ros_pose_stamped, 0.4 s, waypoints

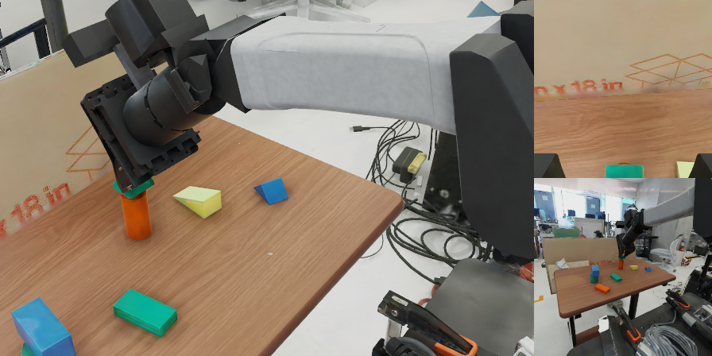R 637 -19 87, 75 -4 -66, -5 -100 0, 30. Camera 162 346 526, 50 -62 -60, -78 -62 0
pose: {position: {x: 0.6365, y: -0.0186, z: 0.0872}, orientation: {x: 0.912, y: -0.021, z: 0.410, w: 0.012}}
gripper: {position: 0.0301}

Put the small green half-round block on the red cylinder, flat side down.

pose: {position: {x: 0.6393, y: -0.0211, z: 0.0771}, orientation: {x: 0.911, y: -0.019, z: 0.413, w: 0.012}}
gripper: {position: 0.0000}
